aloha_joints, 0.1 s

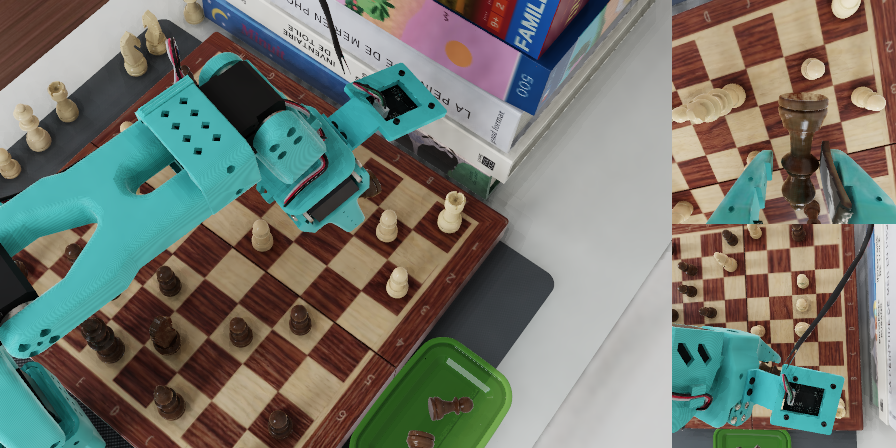R joints 10 5 -8 75 -91, 242 -55 99, 33 -5 -94, -24 -97 -3, 15. Camera 51 -206 555, 35 29 -89, 64 -77 1
[0.173, 0.092, -0.145, 1.308, -1.589, 0.14]

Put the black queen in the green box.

[0.173, 0.092, -0.145, 1.308, -1.589, 0.09]
